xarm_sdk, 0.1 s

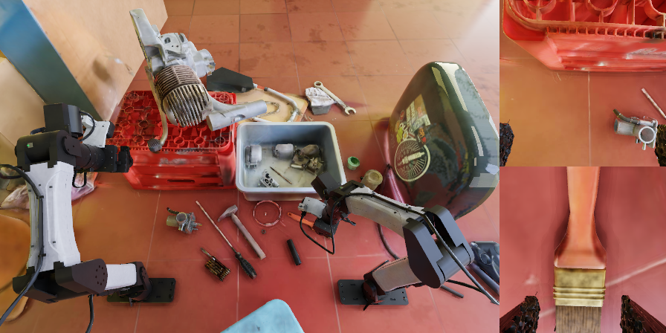R 203 -224 34, 2 7 -100, 89 -45 -1, 53. L 274 390 316, 48 -3 -88, 0 -100 3, 94. Camera -142 7 937, 54 2 -84, 1 -100 -1
right.set_servo_cartesian([203.3, -223.6, 34.2, -179.3, -4.1, 62.9])
right.set_gripper_position(475)
left.set_servo_cartesian([274.0, 390.2, 316.2, 178.3, -28.4, 0.6])
left.set_gripper_position(850)

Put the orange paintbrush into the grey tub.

right.set_servo_cartesian([207.3, -217.9, 18.4, -180.1, -5.2, 63.0])
right.set_gripper_position(483)
left.set_servo_cartesian([274.0, 390.1, 316.4, 178.3, -28.4, 0.5])
